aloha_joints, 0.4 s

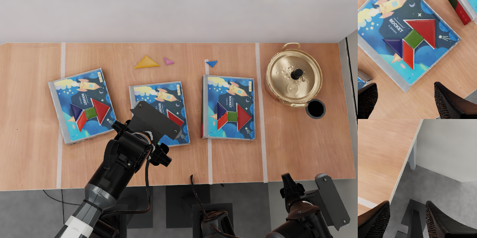R joints -71 62 -34 0 47 -1, 80 -354 103, 13 -33 -93, -93 -37 0, 43. L joints -30 74 -51 2 59 5, 228 38 118, 20 -9 -98, -57 -82 -4, 70. Camera 146 5 853, 19 -7 -98, 1 -100 7
[-0.531, 1.294, -0.894, 0.035, 1.038, 0.090, 0.70, -1.232, 1.081, -0.585, -0.007, 0.812, -0.015, 0.43]

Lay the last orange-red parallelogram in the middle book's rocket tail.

done
